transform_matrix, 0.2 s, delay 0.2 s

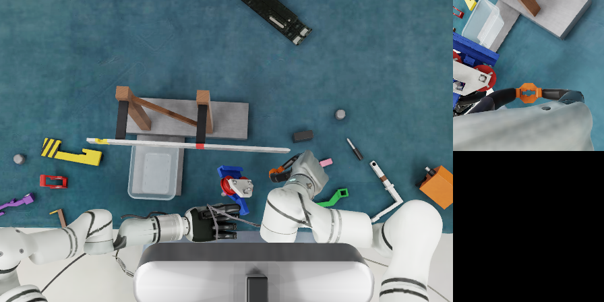R 362 -105 130, 9 65 -75, 56 -66 -51, 33, tips 1 102 113, -9 128 138, -14 82 80, -29 82 69, -48 84 66. L 280 -20 164, 37 -73 57, 7 -60 -80, 17, tips -5 99 107, 14 114 135, 14 82 75, 29 81 63, 47 85 58. Camera 218 13 1135, 19 0 -98, 0 -100 0
right matrix: 0.826 0.557 0.087 0.362 0.375 -0.658 0.653 -0.105 0.421 -0.506 -0.753 0.130; gripper: 0.033; thumb: 0.001 0.102 0.113; index: -0.009 0.128 0.138; middle: -0.014 0.082 0.080; ring: -0.029 0.082 0.069; little: -0.048 0.084 0.066
left matrix: -0.926 0.066 0.372 0.280 -0.336 -0.596 -0.729 -0.020 0.173 -0.800 0.574 0.164; gripper: 0.017; thumb: -0.005 0.099 0.107; index: 0.014 0.114 0.135; middle: 0.014 0.082 0.075; ring: 0.029 0.081 0.063; little: 0.047 0.085 0.058

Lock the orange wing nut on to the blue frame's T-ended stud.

right matrix: 0.980 0.147 0.136 0.337 -0.015 -0.627 0.779 -0.077 0.200 -0.765 -0.612 0.192; gripper: 0.017
left matrix: -0.926 0.066 0.372 0.280 -0.336 -0.595 -0.730 -0.020 0.172 -0.801 0.573 0.164; gripper: 0.000; thumb: -0.005 0.099 0.108
